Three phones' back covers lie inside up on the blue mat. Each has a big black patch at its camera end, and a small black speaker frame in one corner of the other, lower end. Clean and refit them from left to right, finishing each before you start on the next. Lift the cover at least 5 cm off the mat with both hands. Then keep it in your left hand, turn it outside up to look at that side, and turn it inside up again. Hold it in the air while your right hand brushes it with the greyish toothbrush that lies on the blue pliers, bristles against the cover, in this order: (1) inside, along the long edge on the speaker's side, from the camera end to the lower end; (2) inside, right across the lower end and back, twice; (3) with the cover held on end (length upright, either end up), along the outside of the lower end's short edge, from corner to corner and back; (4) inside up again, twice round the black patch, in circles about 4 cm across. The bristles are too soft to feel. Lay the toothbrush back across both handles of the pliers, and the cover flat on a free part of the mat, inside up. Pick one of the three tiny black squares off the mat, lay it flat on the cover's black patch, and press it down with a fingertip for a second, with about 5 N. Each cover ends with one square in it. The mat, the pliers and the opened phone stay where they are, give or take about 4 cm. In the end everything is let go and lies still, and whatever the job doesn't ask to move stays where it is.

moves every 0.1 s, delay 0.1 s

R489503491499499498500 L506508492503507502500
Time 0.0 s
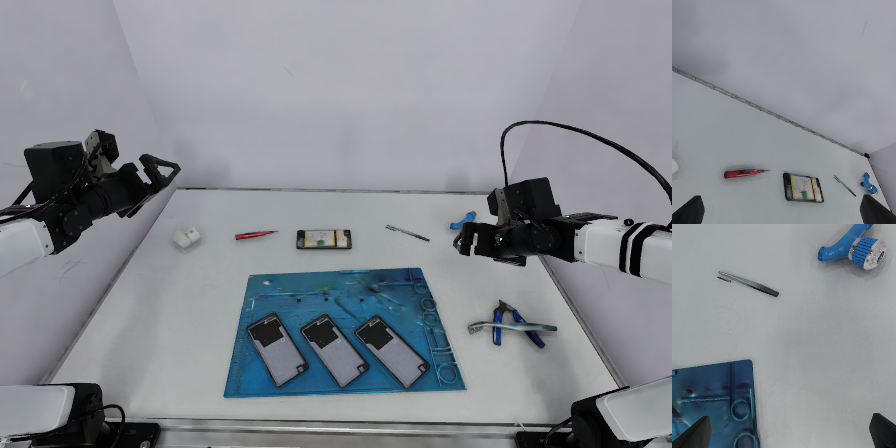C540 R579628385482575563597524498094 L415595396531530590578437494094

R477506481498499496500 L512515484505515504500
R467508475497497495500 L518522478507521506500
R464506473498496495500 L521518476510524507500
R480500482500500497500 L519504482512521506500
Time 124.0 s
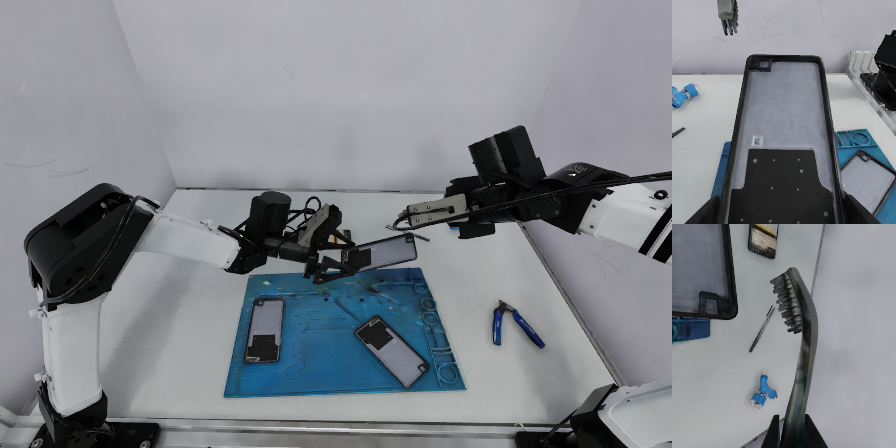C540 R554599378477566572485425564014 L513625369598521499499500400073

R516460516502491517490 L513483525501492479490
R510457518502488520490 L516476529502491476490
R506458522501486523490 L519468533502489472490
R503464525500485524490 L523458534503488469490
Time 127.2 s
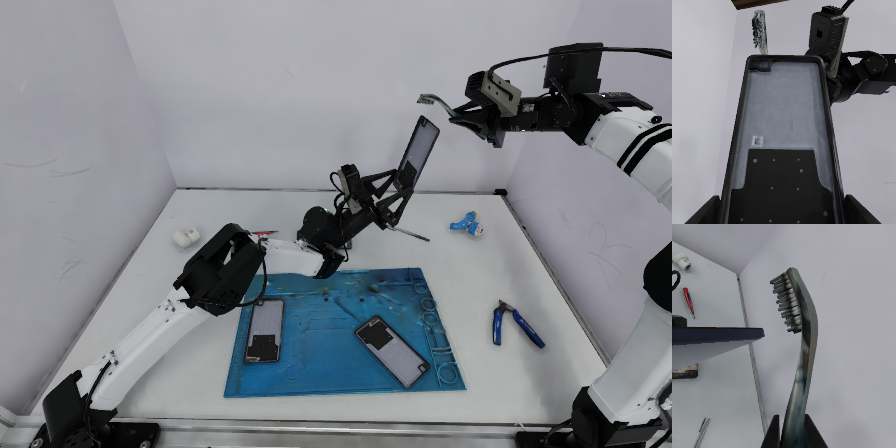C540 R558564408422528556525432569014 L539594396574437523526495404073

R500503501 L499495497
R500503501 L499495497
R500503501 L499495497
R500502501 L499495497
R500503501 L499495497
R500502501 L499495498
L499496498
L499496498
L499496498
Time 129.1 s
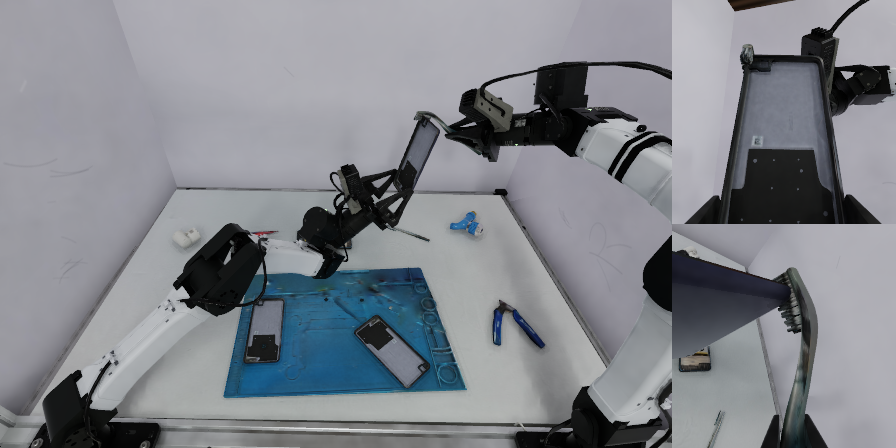C540 R558573409422531555525436573014 L539593395574436522525496403073

R498488492505500500490 L499497501
R501488481505500500490 L499497501
R504487470505500500490 L499497501
R507488459504499499490 L498497501
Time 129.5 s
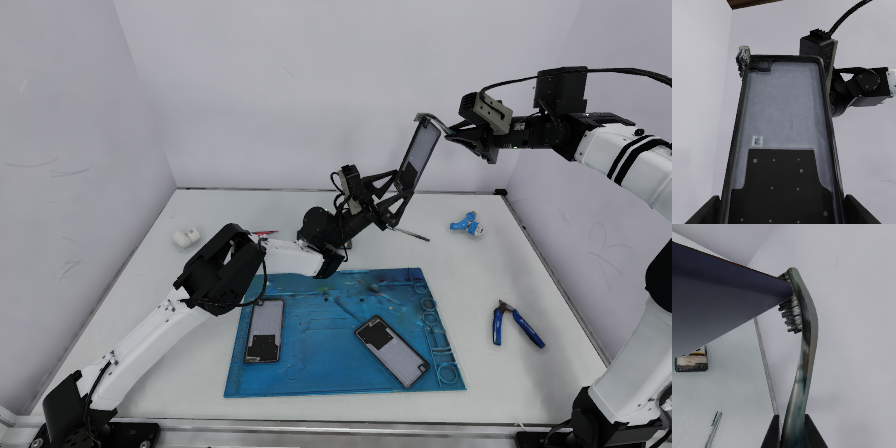C540 R558574408423530556526435571014 L539594395575437520524497403073

R507488452503498499490 L497496505
R506491450502497499490 L495498509498497499490
R505495449501496499490 L494498511498497499490
R504495466502497500490 L496499507
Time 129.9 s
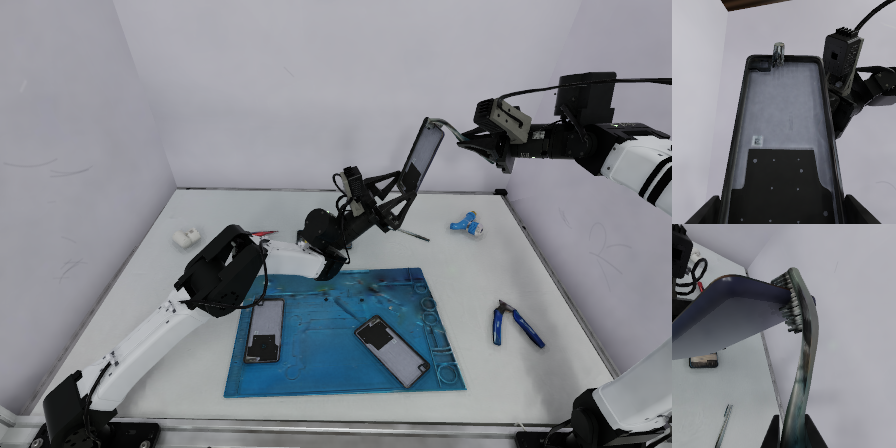C540 R561572397423529557527434570014 L539593394574436521524497403073

R502495481
R496494506 L503501497
R492495523502499500490 L505502495
R489494534 L505502495
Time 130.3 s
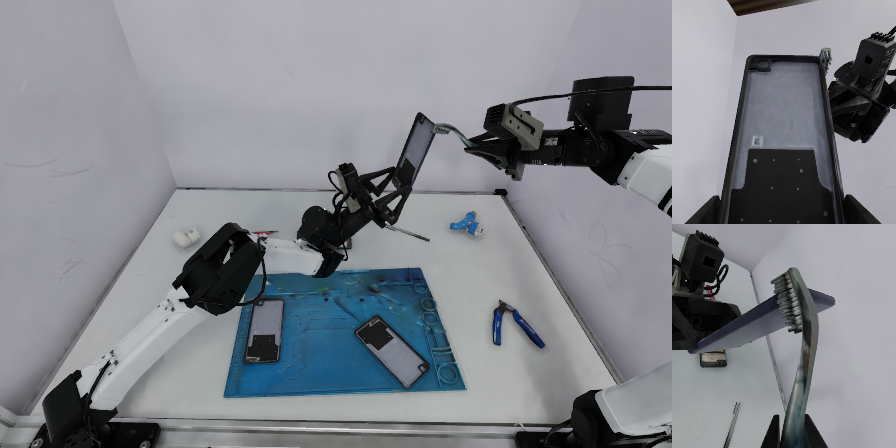C540 R562572392423529557526434570014 L538592396573435523527496404073

R487492539 L504501494
R487492538 L504500492
R486491536 L503499493
R489491523502500499490 L502498493
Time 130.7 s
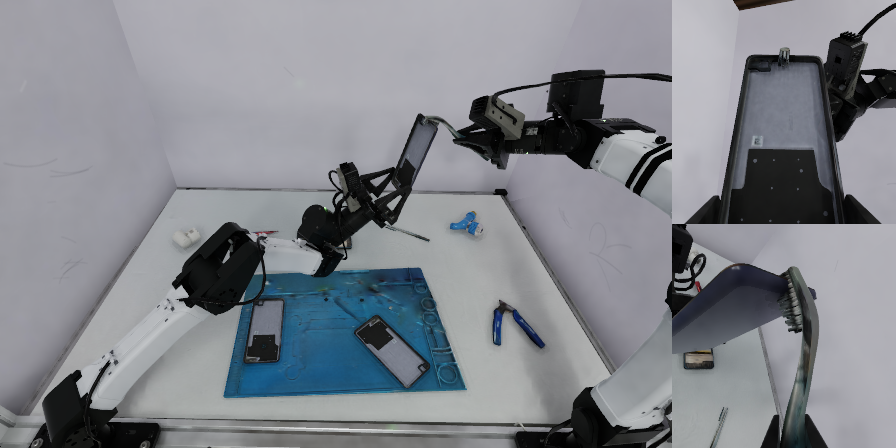C540 R560573404422529556526434571014 L538593397574437524526495404073

R493493509501499498490 L501498494
R500487494501500499490 L494504491501501503490
R505480486502501500490 L487509488501502508490
R508483480506499493490 L479519482500503514490
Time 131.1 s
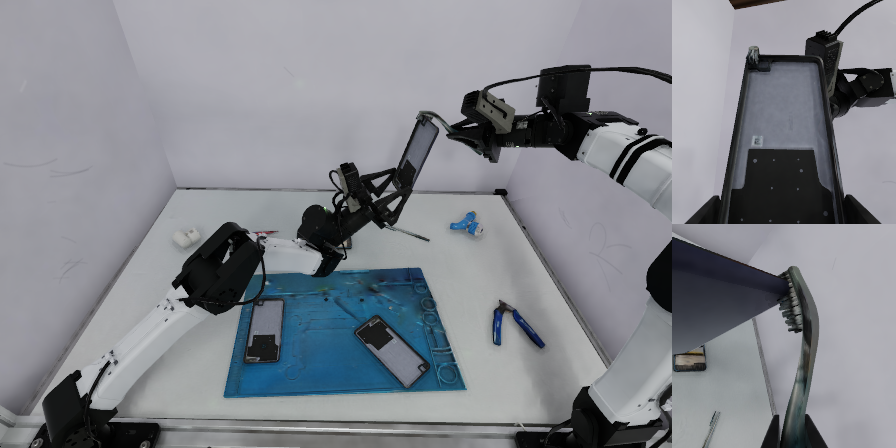C540 R559573409422530555526435571014 L538594396575438522525496403073

R509483474510497486490 L473524481500504519490
R509483474511497485490 L476523486501503516490
R508489471512497482490 L474530490500503519490
R505496469512496479490 L473538492499503522490
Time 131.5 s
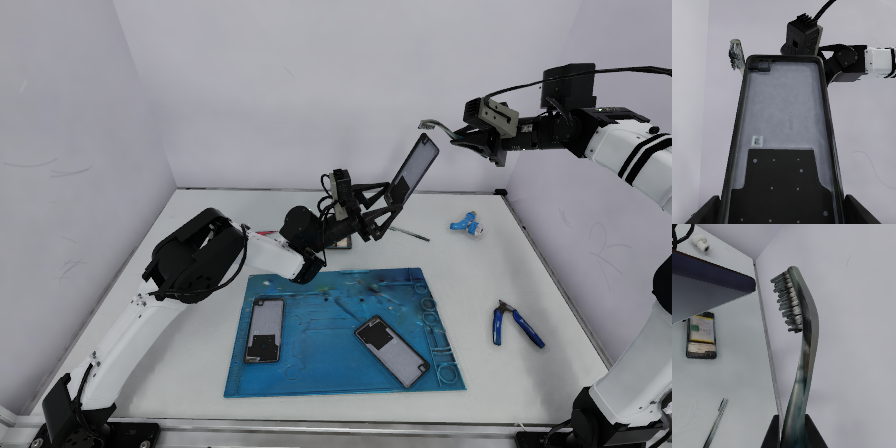C540 R560574404424536554518432571014 L532597387585450516518499402073

R504496473510497482490 L478540494498502520490
R499505469509496479490 L478540492498503522490
R495514467509496477490 L478541490497504524490
R487523463508496474490 L476551488495504529490
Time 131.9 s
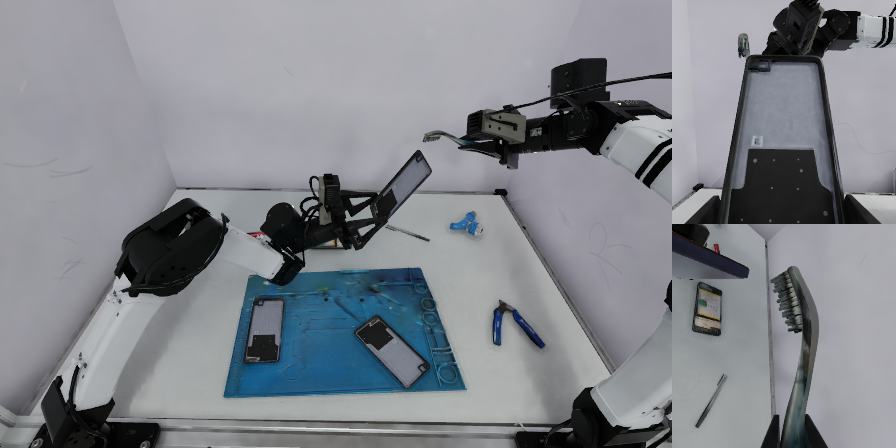C540 R562575398429544555505425566014 L526603382593464512513502401073

R484527461509496472490 L475550488495504530490
R489519471509498477490 L480544493496503525490
R491520475509499480490 L483545493496503524490
R491522478508500481490 L484548494495503523490
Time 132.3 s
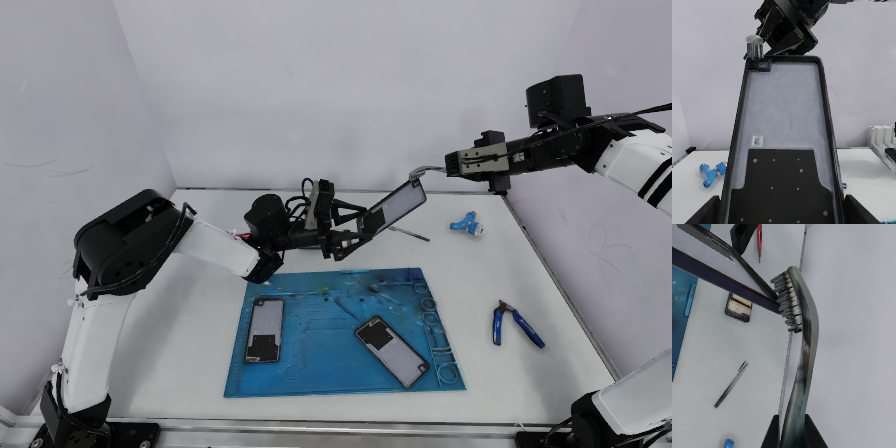C540 R555584387437557553483423562014 L519608376599484506507505400073

R488527477508499481490 L482553493493503525490
R481523477509499482490 L481552492493503525490
R479520479510499483490 L480548492493502524490
R478518482511501484490 L481547490494503524490
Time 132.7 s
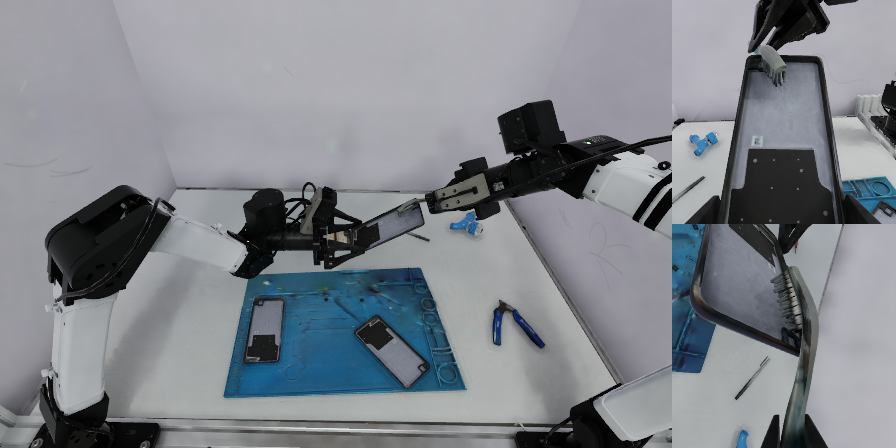C540 R550596379446566552468427561014 L516615373600502503503504400073

R485510489510502488490 L483542493494502520490
R484511490509502488490 L484540493495502520490
R483511492509503487490 L484538493495503519490
R478514491509503487490 L484536492495503520490
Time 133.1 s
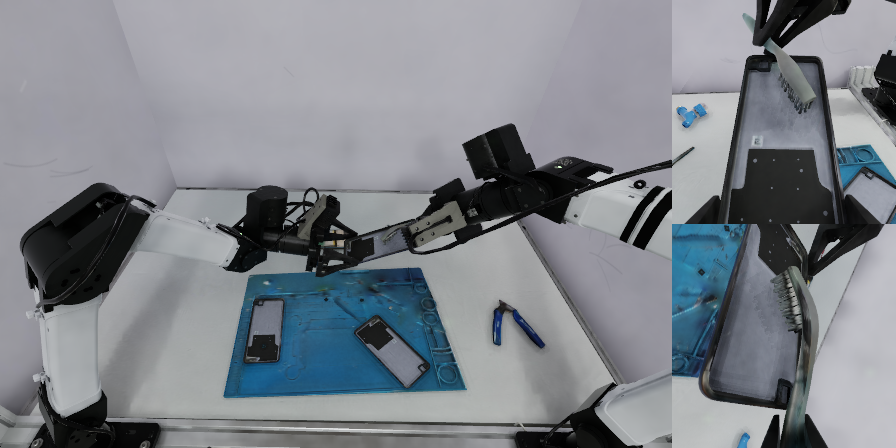C540 R543603373454571553456430556014 L513620369598518500499502400073

R479513492507502489490 L486530494496503517490
R482515497505504493490 L488527495496502514490
R487513502504506496490 L489525496496501512490
R488510503504506499490 L491524498496501510490
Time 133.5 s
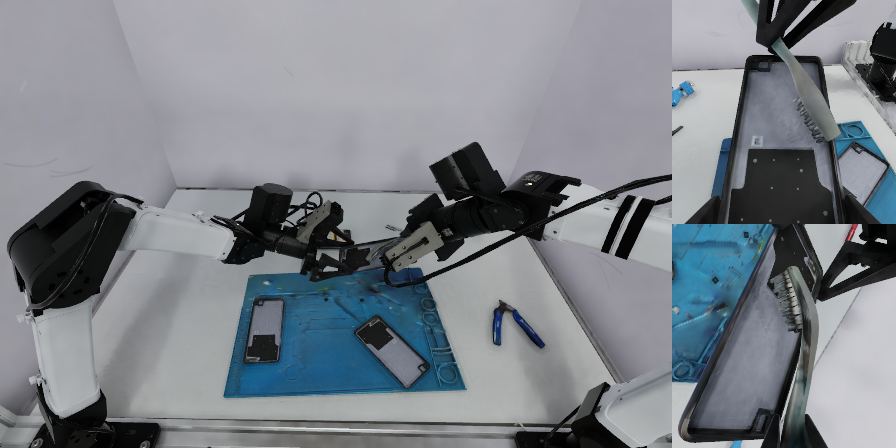C540 R535609368460574555447433552014 L511624367596529496496501400073

R487507502504505501490 L492522499496500509490
R487505501504503502490 L493518501497500507490
R489502502503503502490 L493518501497499507490
R490501502503503502490 L493517502497499506490
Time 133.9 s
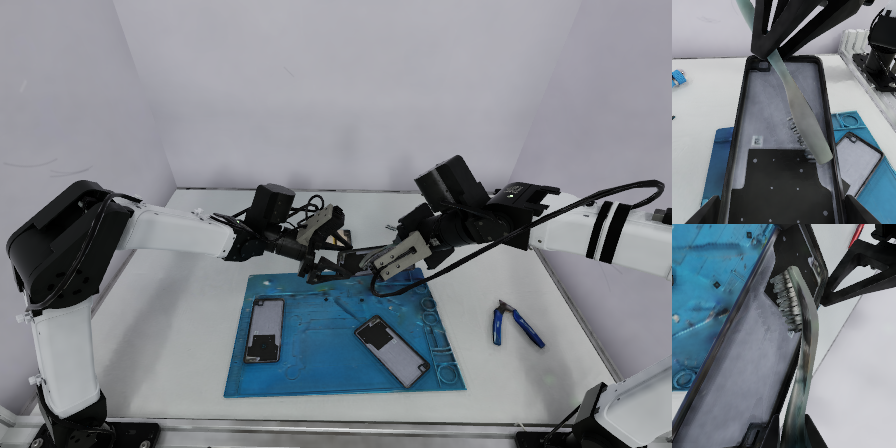C540 R532613368463574556447433553014 L510626366594534494494500400073

R490501502503503502490 L494517502497499506490
R490501501503503501490 L494516502498499506490
R490502501503503501490 L494516502498499506490
R493501501503503501490 L494516502498499505490
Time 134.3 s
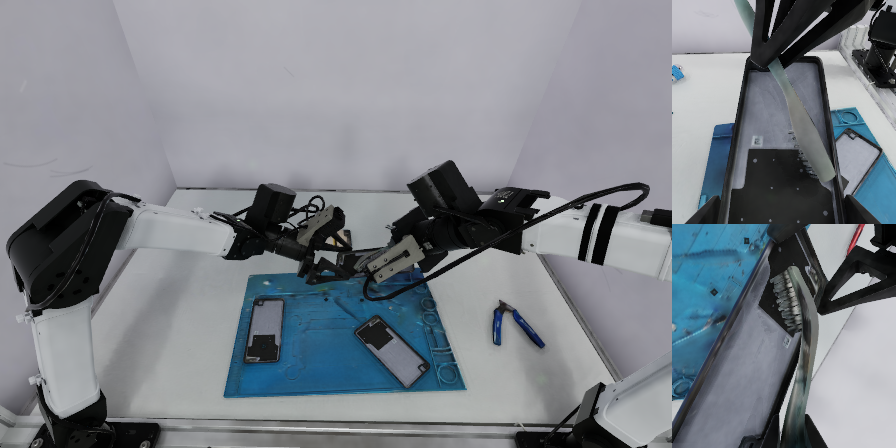C540 R530615368463574556448433553014 L510627366593536494494500400073

R495499502503502501490 L494515501497499505490
R498497503503502501490 L495514502497499504490
R498496503503502501490 L495514502497499504490
R498496502502502501490 L496513502498499503490
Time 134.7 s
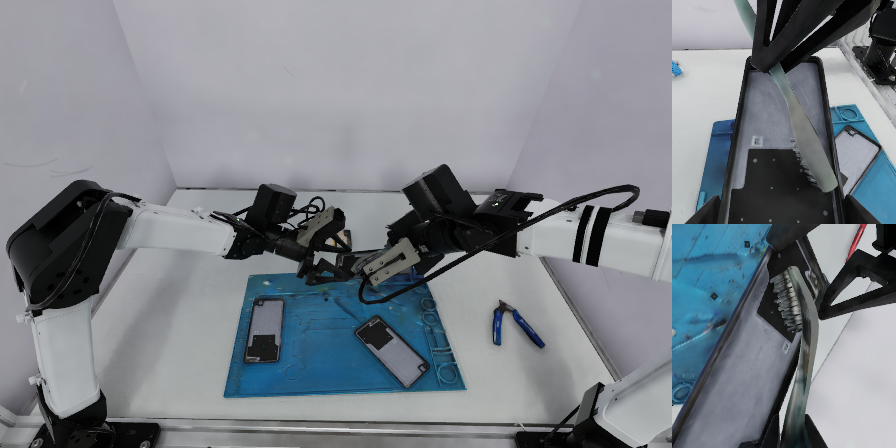C540 R529616367463574557448433553014 L509628366593537494494499400073

R498496502502502501490 L497511502498499503490
R499497502 L498510501
R498497501 L498509501
R499498501 L499507501
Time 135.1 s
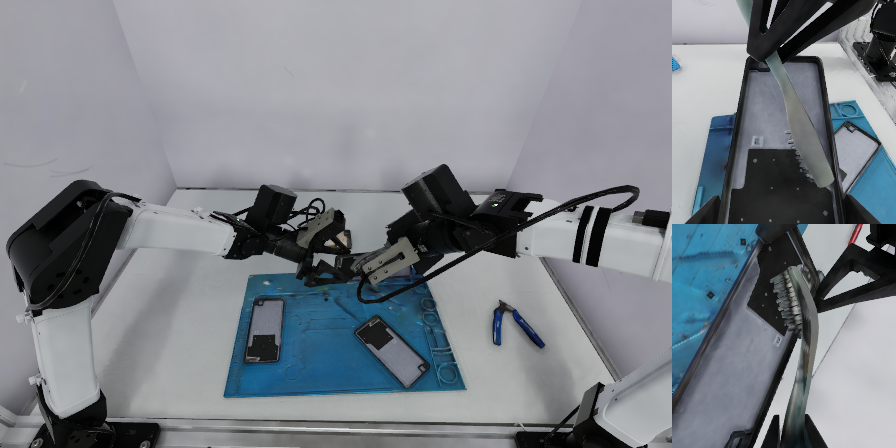C540 R528615368464573558449432553014 L509629366592539494494498400073

L499507501
L499506501
L499506501
L499504501
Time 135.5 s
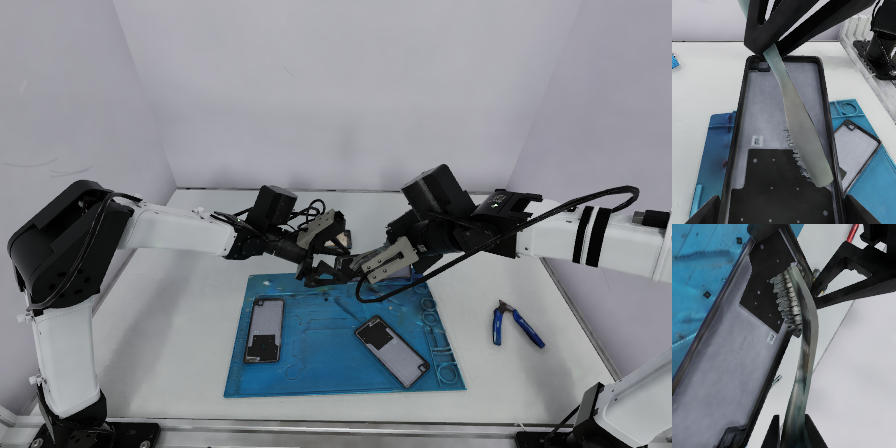C540 R528615368464572559449432552014 L509630366592540494494498400073

L499502501
hold
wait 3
R495508501501495501490
R491516502502490501490
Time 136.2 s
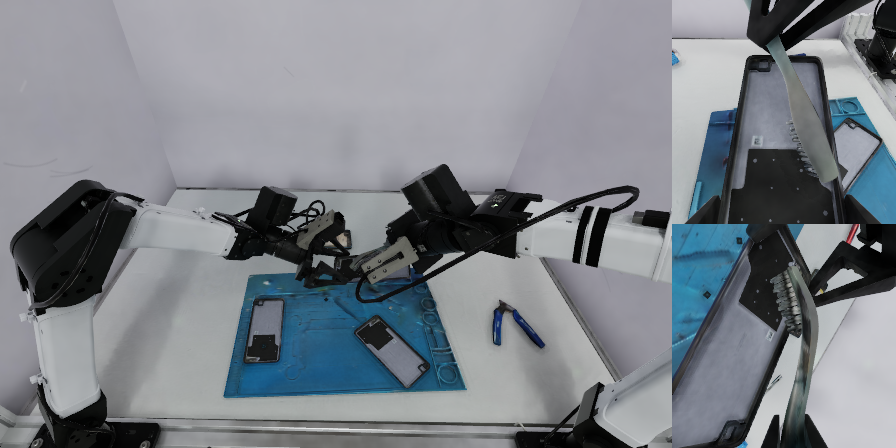C540 R528615368463572559449431552014 L509630366592540494495497400073

R497521502501491500490
R503522501500493499490
R511511507501495500490
R514501512501496500490
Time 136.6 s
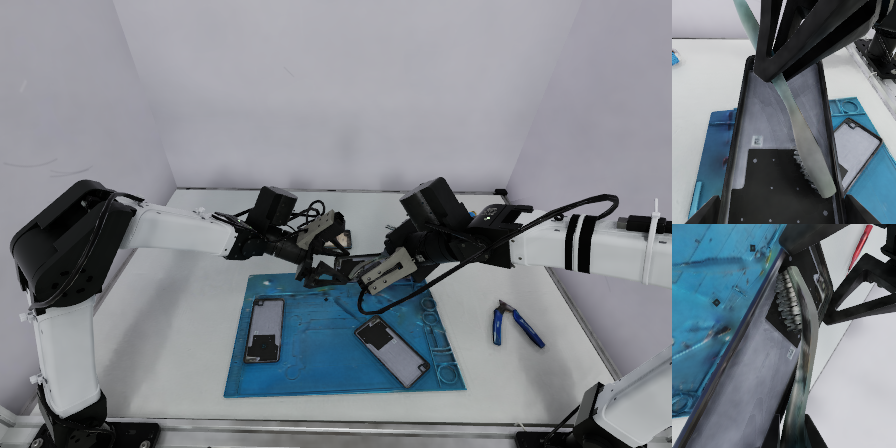C540 R528621368461572557447432550014 L509630366591540494495497400073

R510498520501496500490
R505498525501497499490
R493500525501498499490
R484501523 L501499498
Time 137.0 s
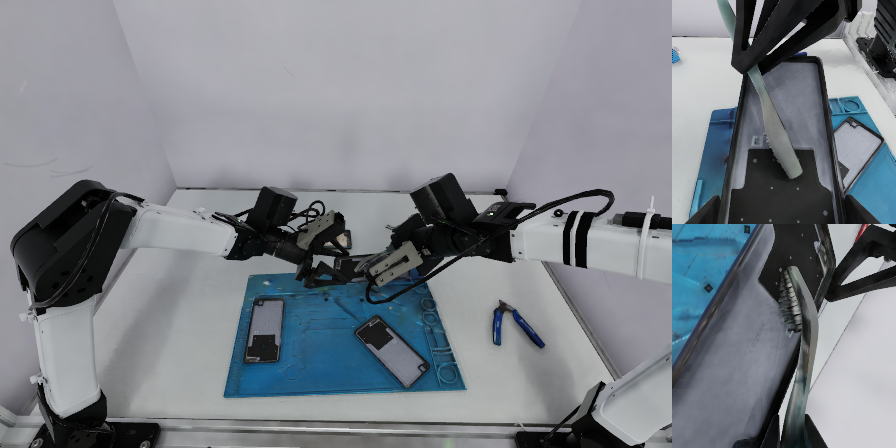C540 R530622374460572557448431550014 L508631366591541495495497400073

R479501514501499499490 L501498498
R477501506 L501497498
R480500493501500498490 L501497498
R483501484 L501497498
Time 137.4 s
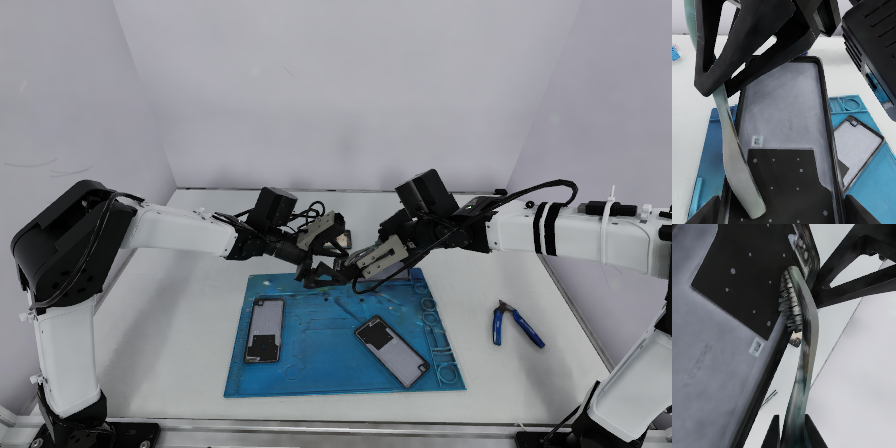C540 R525624378460572557448431550014 L508631366591541494496496400073

R492499477 L502497499
R500497474 L501497499
R512497474499501499490
R519496471498499499490 L501498500
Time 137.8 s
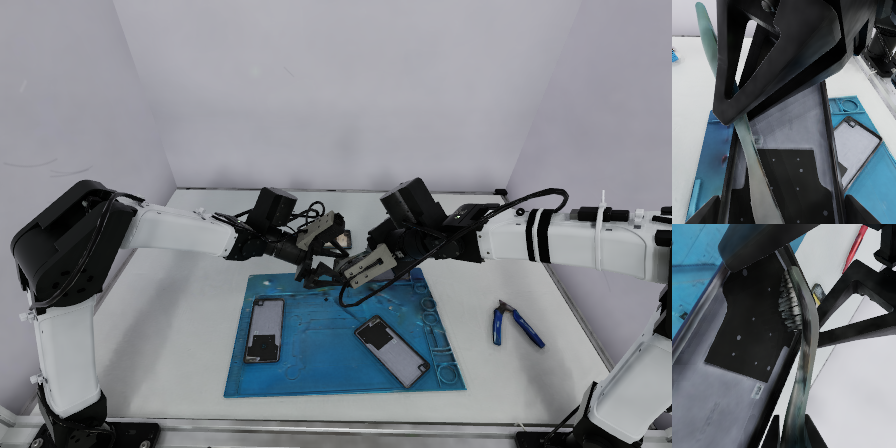C540 R520624373460571558447431549014 L508631366591540494495496400073

R527495479498498498490 L501498500
R532494488499498498490
R529494501499497498490
R526494511500497499490
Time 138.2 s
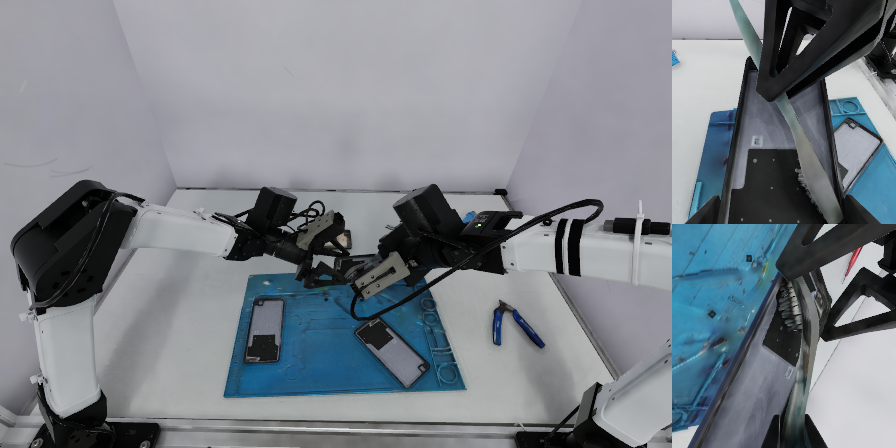C540 R525622367460571558447431549014 L509631366592540494494497400073

R517496519500497499490
R508498523500496498490
R497499523500497498490
R488500525501498498490
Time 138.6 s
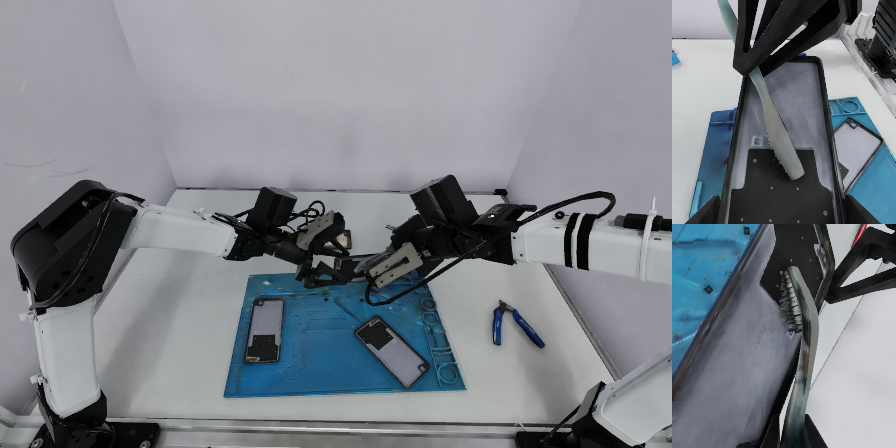C540 R530622373460571557448430550014 L509631366592540494495497400073

R481501516
R478501509501500499490
R478501497
R479501489 L500498500
